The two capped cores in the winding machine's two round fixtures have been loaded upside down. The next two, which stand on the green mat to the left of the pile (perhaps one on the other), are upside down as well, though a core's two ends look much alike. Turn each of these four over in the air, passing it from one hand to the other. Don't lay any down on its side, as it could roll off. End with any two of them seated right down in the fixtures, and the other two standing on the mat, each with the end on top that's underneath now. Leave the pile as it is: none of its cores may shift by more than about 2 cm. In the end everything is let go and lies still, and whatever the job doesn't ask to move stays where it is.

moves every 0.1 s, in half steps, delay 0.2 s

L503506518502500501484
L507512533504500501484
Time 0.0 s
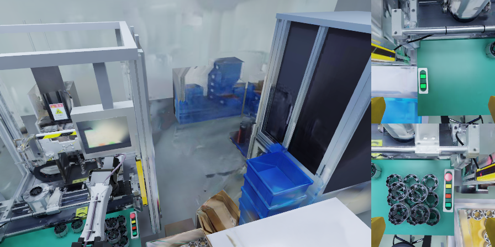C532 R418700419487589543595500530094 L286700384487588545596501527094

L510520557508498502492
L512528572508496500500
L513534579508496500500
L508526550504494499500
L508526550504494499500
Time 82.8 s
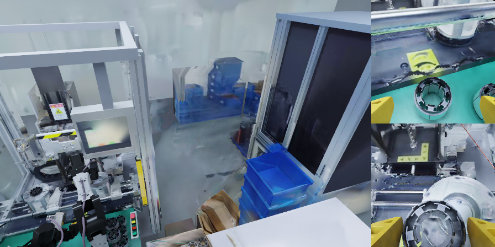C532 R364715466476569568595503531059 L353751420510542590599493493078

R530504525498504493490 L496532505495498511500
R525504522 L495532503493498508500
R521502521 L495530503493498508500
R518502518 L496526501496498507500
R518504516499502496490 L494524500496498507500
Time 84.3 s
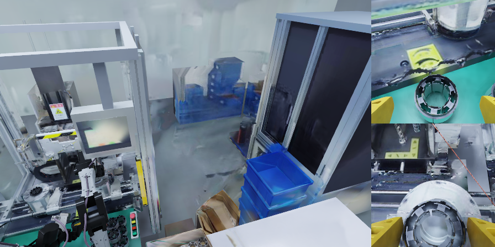C532 R370718471479573565595501531059 L353755422507544590600500493078

R506502502
hold
hold
hold
hold
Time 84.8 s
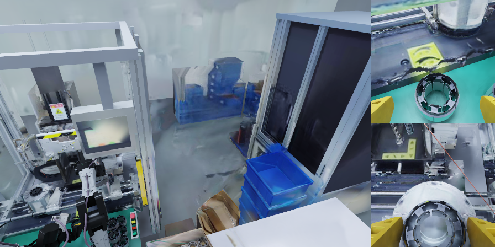C532 R371717472480573565596499529059 L353755422507544590600500493078

hold
R499510502 L500510506
R499520504497500497490 L502518515
R499528504 L504528530
R498534506495500496490 L507528542
R499528504 L509526542
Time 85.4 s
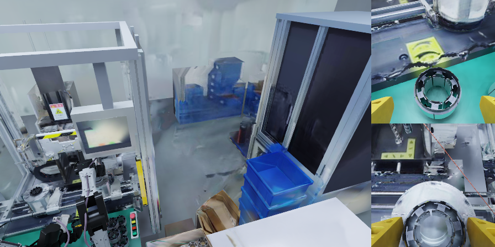C532 R371719472481574565596499529059 L353760423506546589600501493078

R499524504496500499490 L502526536
R499528504 L500518529
R496530505 L501510525
R496534507 L501500519
R495536509 L500492515506502495500
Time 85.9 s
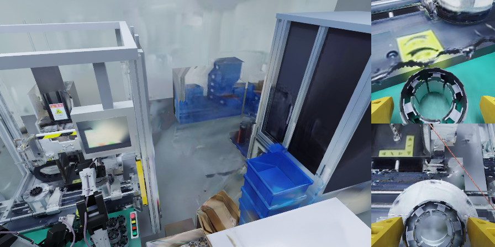C532 R371720473481574564596499529059 L354767428506546589600501493078

R495536509 L500488513506502495500
R495538511 L499490510
R494538515496500499490 L497492510
R494538515 L497492510
R501530504500500500490 L500494508
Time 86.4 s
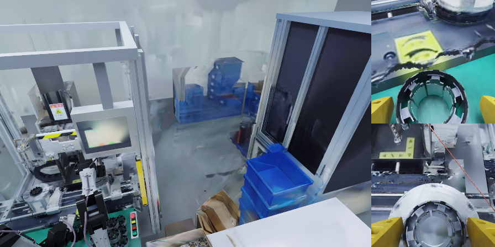C532 R370722474481574565596499530059 L354767429506545589600500493078

R502524501505500504490 L503496505
R504528493506500502490 L501496502
R507530490504500501490
R508530488502500501490
R508532486502500501490
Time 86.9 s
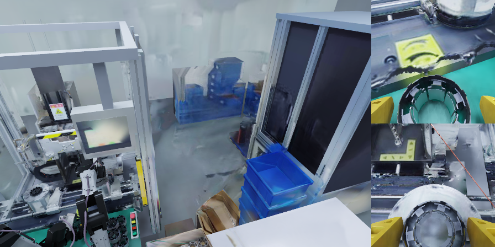C532 R370722474479571567596500530059 L354767429507544589600500492078

R509534484
R509536484501500498490
R509536484
R509532482501500498490
R509530482
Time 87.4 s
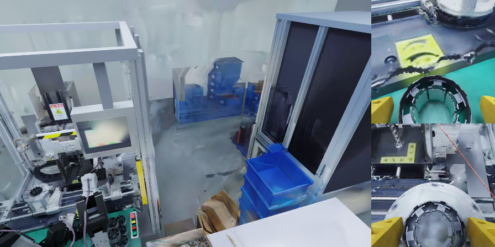C532 R370725473478568570595500530059 L354767429507544589600500492078

R509534482
R509534482
R512536481
R512540481495502496490
R512542481493502496490
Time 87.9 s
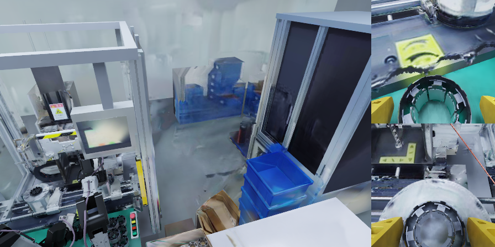C532 R370728473478566572595500530059 L354767429507544589600500492078

R512540481493502496490
R512544481491502495490
R512548479489502495490
R512554479489502495490
R512556479489502495490
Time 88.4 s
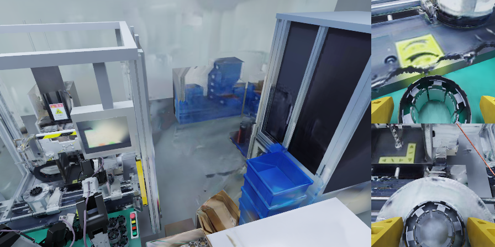C532 R370728473478565572595499530059 L354767429507544589600500492078

R512556479487502494490
R512556481487502494490
R512556481487502494490
R512556481487500494490
R512556481487502494490
R512556481487502494490
R512554481485502494490
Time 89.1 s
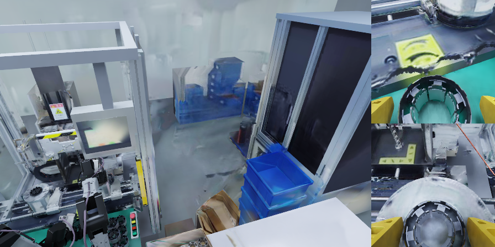C532 R370728473477564573595500530059 L354767430507544589600500492078

R510554480486500492490
R509528490493502496519 L500500500500500500460
R506500502501502498519 L500500500500500500460
R504494499501502498516 L502492501501500498460
R502484499502500501500 L506484502502500499460
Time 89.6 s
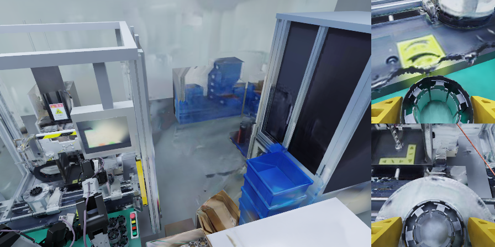C532 R371729473478564573596499530076 L353766430506544590600500493060

R502466492506500502500 L504460499508500494460
R501446488509500505500 L505436497512500489490
R491440468505498506517 L499414481512498479490
R475434449500498508517 L492404464510496472490
R469432449500498508508 L489420459506494471490
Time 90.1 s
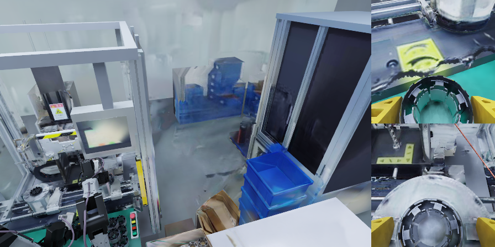C532 R372728472479565573596498529085 L354761429509542590600497492060

R452436442496496513500 L488428455505492468490
R444438436493494519500 L484434447502492465490
R439434430491496522500 L484432441500492463490
R443426423491494531500 L485422446504492457490
R445424415490492541500 L486418448505492454490
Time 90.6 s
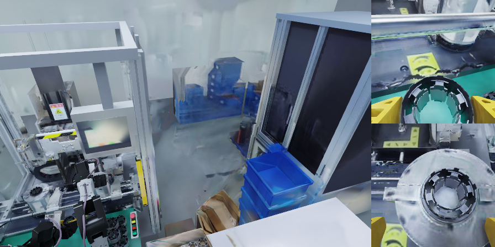C532 R368727460479574564595501530093 L350747419512540591598481496060

R458430429493494540500 L489438459503494459490
R461446418488492540500 L488448476504492457490
R463470404479488542500 L487456488503492455490
R466482415482488534500 L488470490500492463490
R468476416480486540500 L489462495503492459490
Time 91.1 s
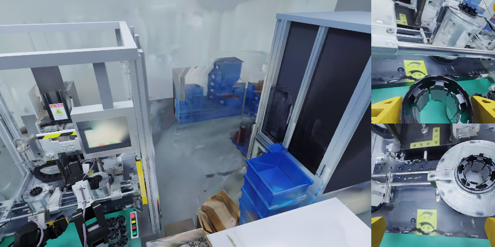C532 R363718448464572560593521531093 L348733413517534592590457499060

R467470411477486543500 L490456499505492456490
R473468415475484549500 L487446500504492449490
R479462427474484553500 L487438502505492445490
R484466439474482555500 L490428505508492442490
R494468448472482554500 L493420508511490441490
